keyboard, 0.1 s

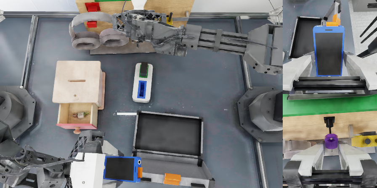R 1 591 438, 2 74 68, 100 -2 -1, 22. L -51 516 -16, 74 67 -3, -3 0 -100, 52. Camera 792, 1 96 30, 100 -1 0

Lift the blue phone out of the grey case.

R> f1 w1 x15 L> x16
